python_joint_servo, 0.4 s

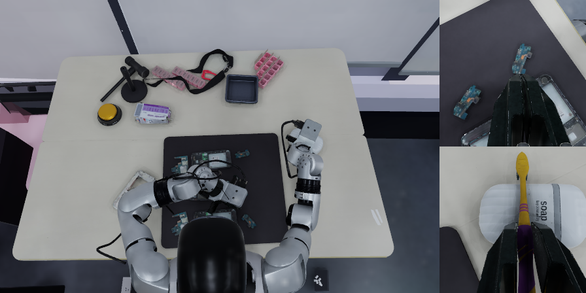R joints -47 -31 -12 22 61 64 -51, 390 -289 56, 58 -31 -75, -48 -87 -1, 12. L joints -71 34 -59 -15 -28 42 -62, 184 -62 91, -35 -57 -75, -86 51 1, 0. Camera -1 -19 989, 38 0 -92, -5 -100 -2
right.servo_j([-0.825, -0.546, -0.203, 0.392, 1.072, 1.114, -0.894])
right.gripper.move(0.012)
left.servo_j([-1.240, 0.593, -1.038, -0.269, -0.490, 0.724, -1.078])
left.gripper.move(0.000)

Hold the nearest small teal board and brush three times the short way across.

right.servo_j([-0.792, -0.638, -0.129, 0.347, 1.064, 1.169, -0.721])
right.gripper.move(0.000)
